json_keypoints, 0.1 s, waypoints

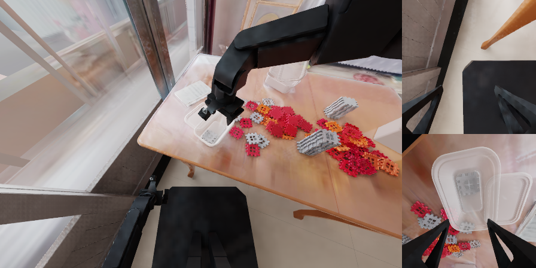R 490 -53 84, -2 -3 -100, 73 68 -3, 73. L 251 266 -295, 30 0 -95, -1 -100 0, 99. Base. Camera 219 24 422, 50 0 -86, 0 -100 0
{"right": {"points": [492.3, -50.2, 204.2, 456.2, -85.3, 85.7, 524.2, -21.3, 82.8]}, "left": {"points": [215.3, 265.5, -180.2, 250.6, 205.9, -294.8, 251.5, 325.1, -294.6]}, "base": [0.0, 0.0, 0.000]}

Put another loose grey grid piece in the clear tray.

{"right": {"points": [523.7, -79.0, 202.4, 482.0, -112.3, 84.9, 557.4, -55.1, 80.2]}, "left": {"points": [214.9, 265.7, -180.2, 250.8, 206.3, -294.8, 251.8, 325.4, -294.3]}}
